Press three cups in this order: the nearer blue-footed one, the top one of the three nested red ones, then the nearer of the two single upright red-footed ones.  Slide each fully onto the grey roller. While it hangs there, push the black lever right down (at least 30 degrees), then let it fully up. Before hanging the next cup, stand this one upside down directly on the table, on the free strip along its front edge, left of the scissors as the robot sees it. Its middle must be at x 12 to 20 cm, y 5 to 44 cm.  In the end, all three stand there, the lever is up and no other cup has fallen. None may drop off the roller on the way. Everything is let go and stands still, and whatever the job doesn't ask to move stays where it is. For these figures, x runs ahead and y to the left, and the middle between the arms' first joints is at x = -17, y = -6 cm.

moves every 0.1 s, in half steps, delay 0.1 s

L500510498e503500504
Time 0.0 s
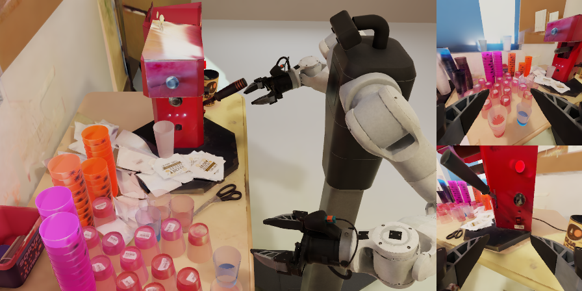C537 R528706591409525468467501594080e640682554 L519671393412524540542499591080e635677415

L496538493500494500500e507500515
L493578487500486498500e515500532
L496612491500480498500e522498547
L503632504500478498500e526494556
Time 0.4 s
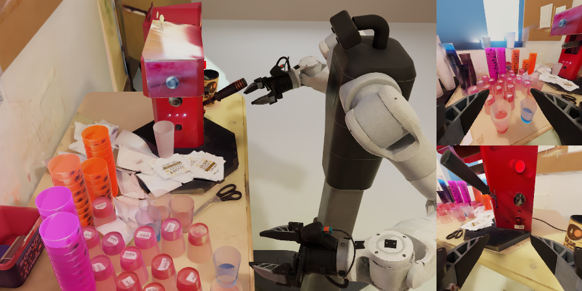C537 R528706591409525468467501594080e640682554 L518682391409525534535502594080e637677419

L513642522502478500500e527492564
L519640543502480502500e526490568
L525630562505480503500e522486569
L528608576507482505500e520484567
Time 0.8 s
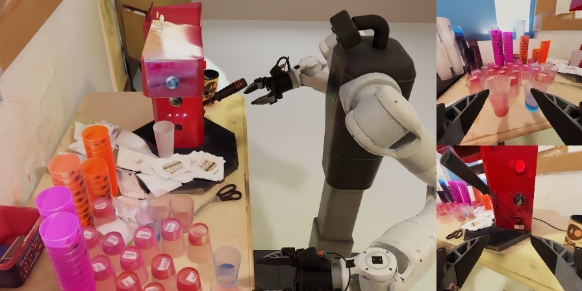C537 R528706591409525468467501594080e640682554 L520709396404523518519504598080e642676432

L529584584507484507500e517482562
L524558579508486509500e513482555
L519540565507490507500e508486541
L513522542505494503500e505490525
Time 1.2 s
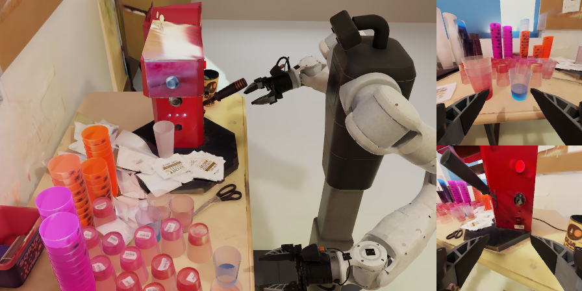C537 R528706591409525468467501594080e640682554 L525724410402517507508501600080e645673443

L506508519e502496512
L501502504
hold
hold
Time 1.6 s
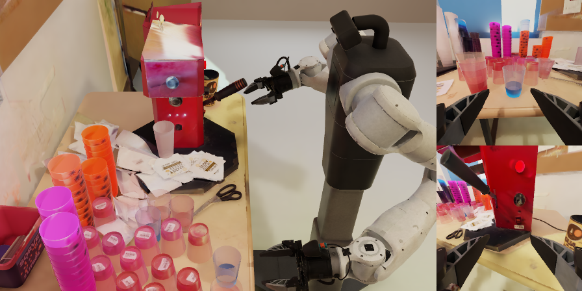C537 R528706591409525468467501594080e640682554 L526726414401516506506500600080e645672445

hold
L483500506501500506500e492512489
L440502516502500522500e471540455
L400504528505502534500e443566418
L386506533505504536500e421572400
L401504526502506532500e416560407
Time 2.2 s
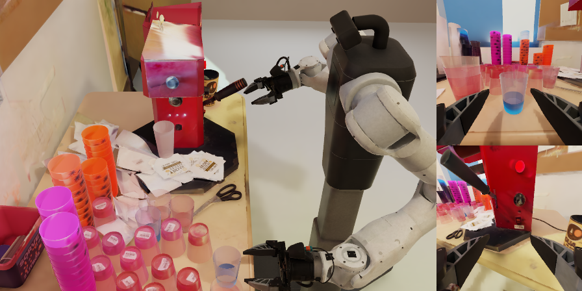C537 R528706591409525468467501594080e640682554 L512726417400498505505499600080e639680436

L438504517500506518500e438536437
L473504507499502506500e472514473
L495502503
hold
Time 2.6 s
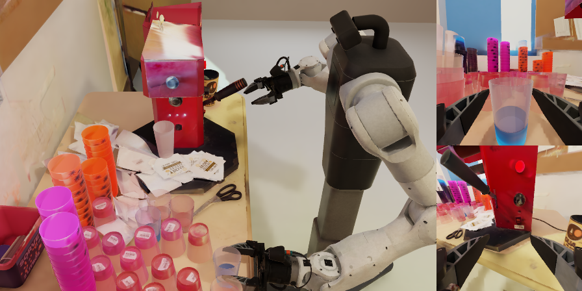C537 R528706591409525468467501594080e640682554 L501726419401486507507499600080e628687424

hold
hold
L500500500500500500479
L500500500500500500479
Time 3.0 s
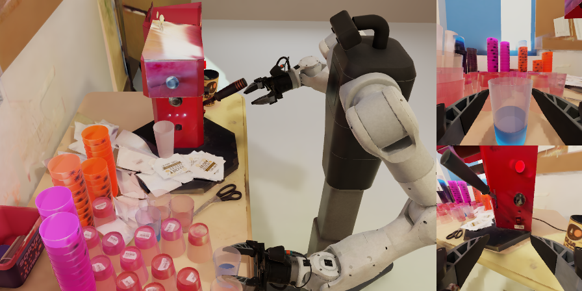C537 R528706591409525468467501594080e640682554 L501726419401486507507500600075e628687424

L500500500500500500489
L500500500500500500493
L500500500500500500493
L500500500500500500493
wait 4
L500478500
L500458500
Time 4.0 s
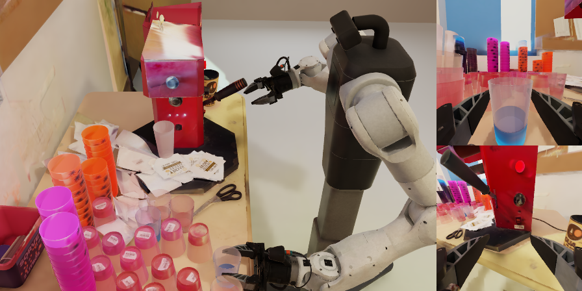C537 R528706591409525468467501594080e640682554 L501726419401486507507499600067e629687424

L494428509495500503490
L487412519489498504490
L477402535479494506490
L467400549469492508490
